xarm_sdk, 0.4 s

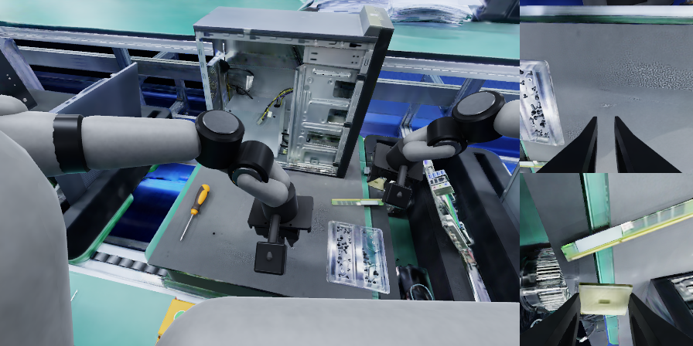R 497 -223 57, 27 10 -96, 27 95 18, 39. L 316 8 79, -4 -19 -98, 19 96 -20, 14. Base. Camera 61 55 507, 71 1 -70, 2 -100 0
right.set_servo_cartesian([496.5, -223.4, 57.4, 169.6, 12.9, 161.6])
right.set_gripper_position(365)
left.set_servo_cartesian([316.3, 8.2, 79.2, -168.6, -0.2, 168.7])
left.set_gripper_position(130)
base.move(0.0, 0.0, 0.0)

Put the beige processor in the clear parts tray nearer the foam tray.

right.set_servo_cartesian([473.0, -215.4, 58.2, 170.7, 13.0, 162.3])
right.set_gripper_position(263)
left.set_servo_cartesian([320.3, 28.6, 84.3, -169.1, -0.3, 168.6])
left.set_gripper_position(155)
base.move(-0.2, -0.1, 0.0)
